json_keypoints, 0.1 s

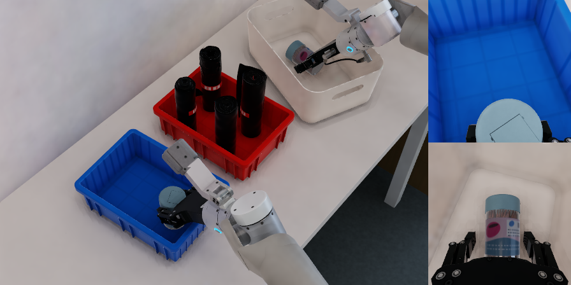R 712 -251 34, 60 -6 -80, -9 -100 1, 65. L 654 249 67, 77 -4 -63, -5 -100 0, 48. Camera 161 683 1048, 42 -47 -78, -74 -67 0
{"right": {"points": [639.7, -243.7, 129.5, 715.4, -208.4, 33.4, 707.8, -293.0, 33.8]}, "left": {"points": [561.3, 254.3, 142.4, 652.2, 215.1, 66.7, 655.9, 282.9, 66.4]}}

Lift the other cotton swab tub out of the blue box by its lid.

{"right": {"points": [639.7, -243.7, 129.4, 715.3, -207.8, 33.2, 707.6, -293.7, 33.7]}, "left": {"points": [562.3, 255.6, 144.4, 654.6, 239.5, 68.5, 655.7, 262.9, 68.5]}}
